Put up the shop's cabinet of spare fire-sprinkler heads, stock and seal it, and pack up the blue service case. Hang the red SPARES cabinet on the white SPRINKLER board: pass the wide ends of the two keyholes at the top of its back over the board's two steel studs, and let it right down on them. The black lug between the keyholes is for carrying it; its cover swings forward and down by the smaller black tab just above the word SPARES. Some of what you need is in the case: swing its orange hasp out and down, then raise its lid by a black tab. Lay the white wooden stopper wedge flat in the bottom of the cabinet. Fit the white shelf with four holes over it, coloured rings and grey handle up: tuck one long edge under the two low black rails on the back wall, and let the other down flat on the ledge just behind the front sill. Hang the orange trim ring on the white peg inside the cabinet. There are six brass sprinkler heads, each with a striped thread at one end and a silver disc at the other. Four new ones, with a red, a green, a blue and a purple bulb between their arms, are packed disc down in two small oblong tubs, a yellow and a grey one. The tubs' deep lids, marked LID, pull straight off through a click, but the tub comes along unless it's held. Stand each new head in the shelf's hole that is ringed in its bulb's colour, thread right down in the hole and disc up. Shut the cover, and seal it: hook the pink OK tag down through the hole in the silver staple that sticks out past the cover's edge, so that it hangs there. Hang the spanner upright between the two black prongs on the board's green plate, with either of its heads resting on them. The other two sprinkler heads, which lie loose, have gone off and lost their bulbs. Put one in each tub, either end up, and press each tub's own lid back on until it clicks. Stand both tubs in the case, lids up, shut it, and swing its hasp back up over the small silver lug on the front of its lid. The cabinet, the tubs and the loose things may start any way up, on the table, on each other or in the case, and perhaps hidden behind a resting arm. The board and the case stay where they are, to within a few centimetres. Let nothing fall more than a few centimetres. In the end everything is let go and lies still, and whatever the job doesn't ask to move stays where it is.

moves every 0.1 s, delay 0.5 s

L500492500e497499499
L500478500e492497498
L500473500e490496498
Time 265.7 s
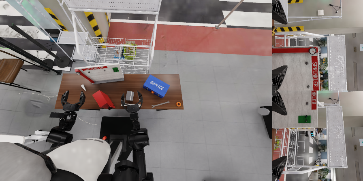C575 R493652294482498598598500518098e510638145 L391653296505498600600503495098e369640148

L501484499e495498499
L500496499
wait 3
L504497486502502504460
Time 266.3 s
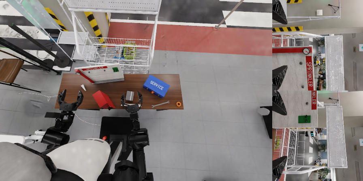C575 R493652294482498598598500518098e510638145 L391645296505497600600503495098e367639148

L508494472505505507460
L510496465505506508460e469474484
L506501477503504506460e472481493
L508500477503504505473
L509496470505505507484
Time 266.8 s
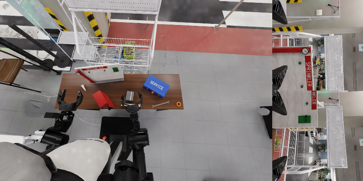C575 R493652294482498598598500518098e510638145 L392644294506496600600506494094e364637146

L510498465504506508493
L505500477502504506500
L505499478503503506500
L508495471505505508500
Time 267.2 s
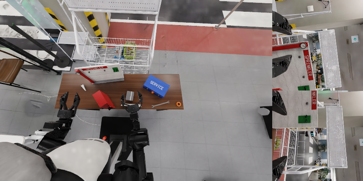C575 R493652294482498598598500518098e510638145 L395641283514489598598516488043e356629141

L509497466504506508500
L505499477503503505500
L506500477503503505500
L509497470505505508500
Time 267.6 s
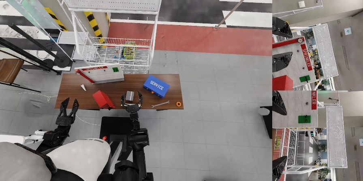C575 R493652294482498598598500518098e510638145 L399639271522484596595527483037e352621136

L509498466505506509500
L504500481503504505500
L506501481503504506500
L511499471507506510500
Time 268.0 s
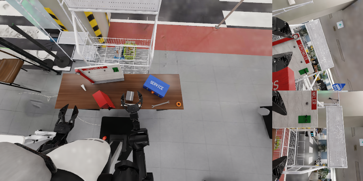C575 R493652294482498598598500518098e510638145 L402637261529481594591536480037e350614133

L508501474505505509500
L509504478505506510500
L514505475508508512500
L515510479509508513500
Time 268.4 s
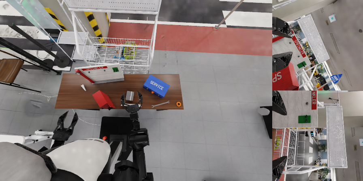C575 R493652294482498598598500518098e510638145 L406635249539477589584548476037e348607131

L515513484509508513500
L516515491510508513500
L516518496510509513500
L517521503509509513500
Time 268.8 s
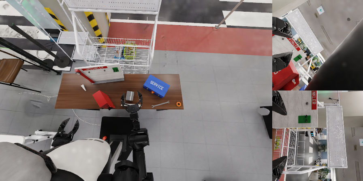C575 R493652294482498598598500518098e510638145 L412636238552475581572564473037e348604130

L517524508510509514500
L517526513509508513500
L516527517508507511500
L512520514506505508500
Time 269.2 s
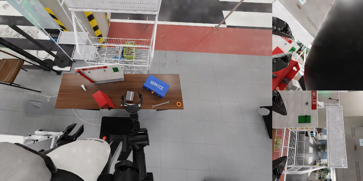C575 R493652294482498598598500518098e510638145 L419642232565476572556579475037e347607131

L512520515506505508500
L515526517507507509500
L513523518506506508500
L513523517506506509500
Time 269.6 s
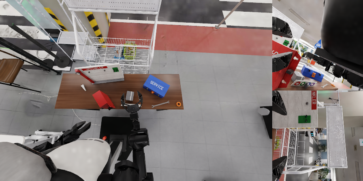C575 R493652294482498598598500518098e510638145 L427653236579482558535592481037e346619139

L514524516507506509500
L512521516506506508500
L507512510503503505500
L506510508503503504500
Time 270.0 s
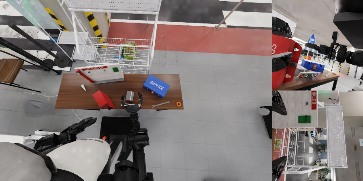C575 R493652294482498598598500518098e510638145 L432663243585487550522597487037e345629149

L507513507503503504500
L506511508503503504500
L505509506502502503500
L504508505502502503500
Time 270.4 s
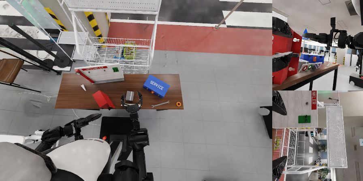C575 R493652294482498598598500518098e510638145 L436670248590493543510599494037e345636158

L504508504501502503500
L504507505501502502500
L503506504501502502500
L503506504501501502500
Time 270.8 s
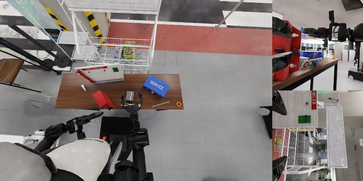C575 R493652294482498598598500518098e510638145 L439674251592496540505600497037e345638162

L502505502
L501503501
L501502501
hold
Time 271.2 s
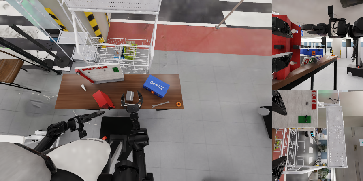C575 R493652294482498598598500518098e510638145 L440677253593499537502600500037e346640165

hold
hold
L511500506501500501500
L519500510
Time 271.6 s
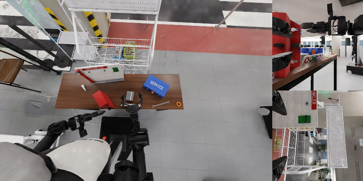C575 R493652294482498598598500518098e510638145 L440678253593500537500600500037e346641167

L519498510
L510500506
L509501505
L510501505
L510499505
L508500504
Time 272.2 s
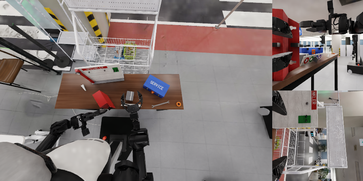C575 R493652294482498598598500518098e510638145 L446678256593500537499600501037e349643168

L506500503
L506501502
L507501503
L507500503
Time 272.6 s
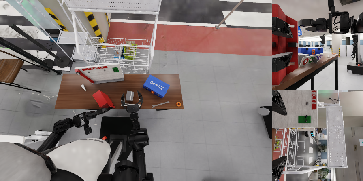C575 R493652294482498598598500518098e510638145 L450678258593500537499600501037e352645170

L504500502
L502500500500501501463
L501501500500501501463
L500499500500500500474
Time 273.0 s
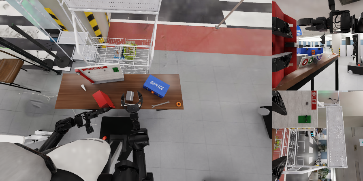C575 R493652294482498598598500518098e510638145 L453679259593500537499600501037e353646171

L499501500500500500489
L499501500500500500489
L500501499500500500489
L500501500
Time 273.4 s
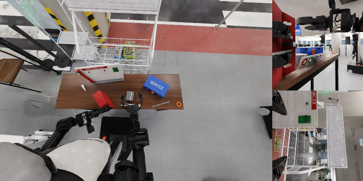C575 R493652294482498598598500518098e510638145 L454679260593501536499600501019e354647172

L500500500
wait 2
L500489500
L500478500
L500469500
L500467500
L500479500
L501490500
L501496500
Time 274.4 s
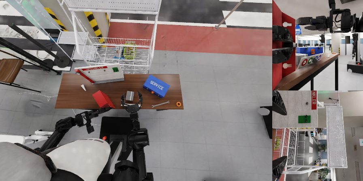C575 R493652294482498598598500518098e510638145 L454676260593502536498600500012e353646171

L501495500
L501495500
L501495500
L500496500
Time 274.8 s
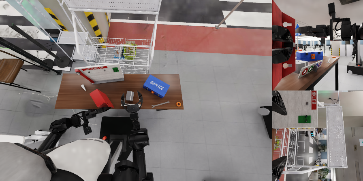C575 R493652294482498598598500518098e510638145 L454669260593501536498600500012e352645170

L500497500
hold
hold
hold
L496491504497496493490
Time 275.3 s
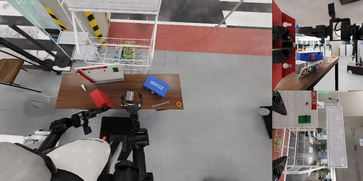C575 R493652294482498598598500518098e510638145 L454668260593501536499600501012e352645170

L492483508494493487490
L490484509493491486490
L490484509493491485490
L491484508493492485490
L491485509493491485490
L490485509493491485490
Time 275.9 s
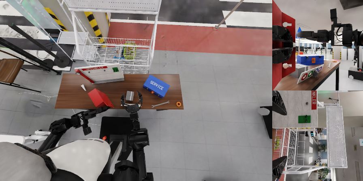C575 R493652294482498598598500518098e510638145 L452663261591493541509600497012e354645168

L491485509493492485490e507498491
L492486511493492485490e505499494
L494488510493492486490
L493490513493492485490
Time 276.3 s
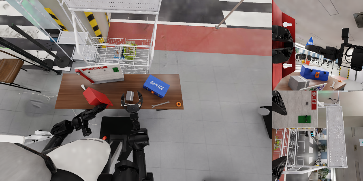C575 R493652294482498598598500518098e510638145 L448655265581477554533594491012e358645163

L493490516493492485490e508502500
L493493519493492485490e504504505
L496493518494493485490
L496495521493493485490
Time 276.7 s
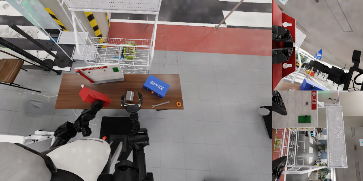C575 R493652294482498598598500518098e510638145 L444648271567466566554583487012e362645160

L495496524493492485490e509507512
L495498527494492486490e505509518
L498499526494494486490
L497501530494493485490
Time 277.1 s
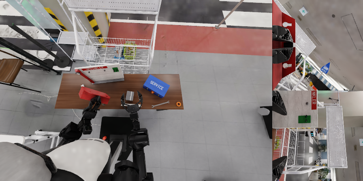C575 R493652294482498598598500518098e510638145 L439644279549460578574566488012e367646160

L496502532494492485490e514510524
L495503534494492486490e509510528
L499502533495494487490
L501500519497497492490
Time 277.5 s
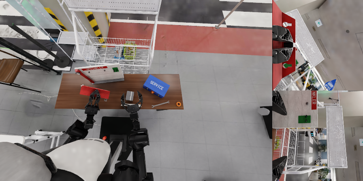C575 R493652294482498598598500518098e510638145 L435642290529460587588546493012e373650165

L501500516497497493490e501504520
L498503521496495491490e500505525
L502498521498496492490
L503499511499498496490
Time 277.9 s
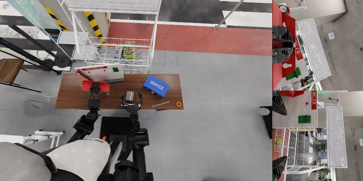C575 R493652294482498598598500518098e510638145 L432644304508464593597525501012e379653173

L502500509499499497490e493502517
L500501511498498496490e490502521
L503497511500499497490
L503498508500500497490
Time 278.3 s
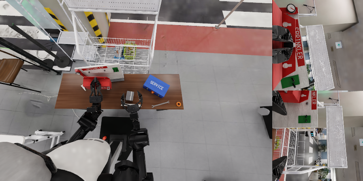C575 R493652294482498598598500518098e510638145 L430645312497469595599513507012e382655181

L501500507499499497490e493501516
L501499508499499497490e489500520
L504497508500500499490
L503498507500499498490
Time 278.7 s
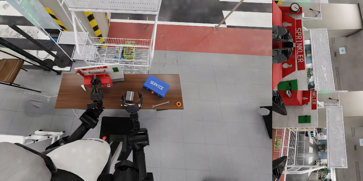C575 R493652294482498598598500518098e510638145 L429645315492471596599507510012e382655186

L502499504e491499515
L501498502e488499513
L504496501501502502490
L504498500
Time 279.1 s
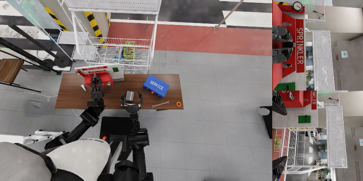C575 R493652294482498598598500518098e510638145 L429646319488474596599502513012e380655192

L502498500
L502499500
L502498500
hold
